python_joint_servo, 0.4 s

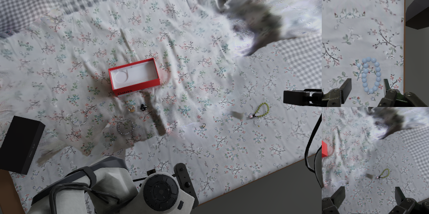R joints -6 -64 -7 -162 0 124 -9, 344 -358 370, 47 2 -88, -1 -100 -2, 87. L joints -36 -6 -32 -165 -4 159 9, 153 -12 38, 2 2 -100, -95 -30 -2, 59. Camera 114 -20 912, 36 -1 -93, -3 -100 0
right.servo_j([-0.102, -1.125, -0.119, -2.827, -0.009, 2.170, -0.162])
right.gripper.move(0.087)
left.servo_j([-0.623, -0.100, -0.555, -2.873, -0.067, 2.767, 0.161])
left.gripper.move(0.059)

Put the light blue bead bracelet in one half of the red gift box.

right.gripper.move(0.088)
left.servo_j([-0.576, 0.030, -0.549, -2.871, 0.106, 2.868, 0.047])
left.gripper.move(0.058)
